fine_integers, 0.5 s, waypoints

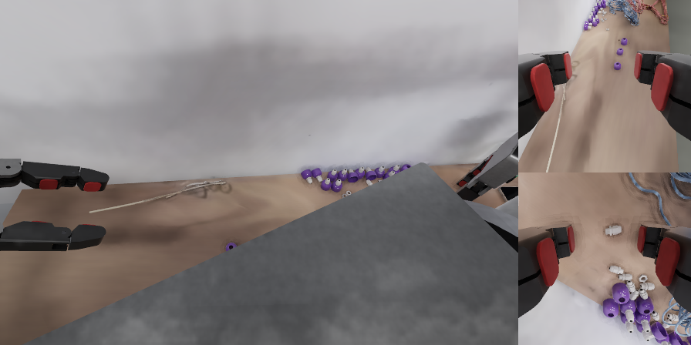R 203 -798 27, 0 -1 -100, -29 96 0, 106. L 471 189 309, -13 -78 -61, -98 19 -4, 106. Base. Head -25 55. Camera 126 -28 778, 50 -22 -84, -42 -91 -1
20337,-79771,2739,4639,-31059,78,10600,47138,18857,30880,14755,-18293,7659,10600,0,0,0,-4361,9599

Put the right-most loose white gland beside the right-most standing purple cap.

20428,-79378,2136,4640,-31070,13,10588,47143,18850,30878,14751,-18298,7670,10556,-1,1,-4,-4343,9573
